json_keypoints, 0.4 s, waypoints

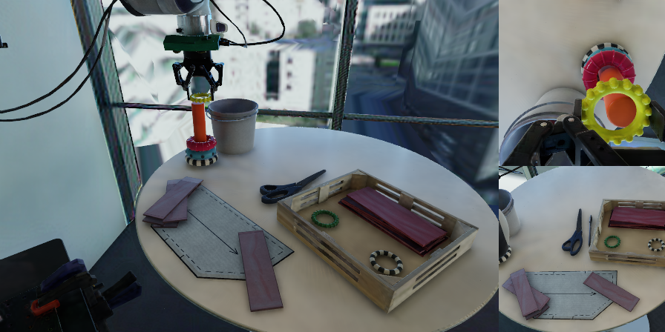R 641 349 214, 1 0 -100, -73 68 0, 65. Camera 202 -431 463, 54 69 -47, 78 -62 -1
{"arm": {"points": [639.9, 348.4, 333.5, 671.5, 320.2, 213.6, 609.6, 377.8, 213.5]}}

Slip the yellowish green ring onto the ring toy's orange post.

{"arm": {"points": [634.8, 364.6, 341.8, 650.1, 349.2, 221.7, 618.6, 380.0, 221.8]}}
